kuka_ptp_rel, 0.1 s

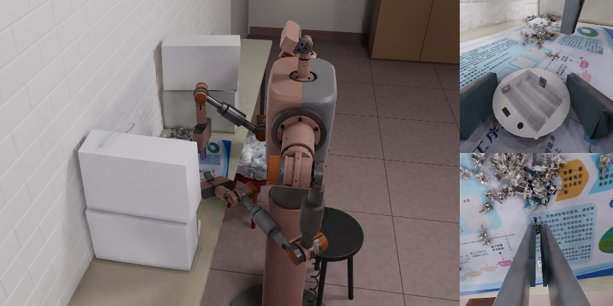R joints 122 -91 -96 -95 2 128 15, 394 -264 36, 0 -1 -100, -12 -99 1, 4. L joints 90 102 -40 -85 -2 26 10, 368 -112 20, 54 -76 -36, -82 -58 0, 64. Camera 23 1491 1279, 12 -82 -56, -99 -14 0

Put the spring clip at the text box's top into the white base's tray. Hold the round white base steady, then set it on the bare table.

R: PTP_REL {A1 0.00, A2 -1.53, A3 -0.43, A4 0.15, A5 -0.88, A6 -0.14, A7 7.62}
R: GRIP(0.7)
L: GRIP(59.3)
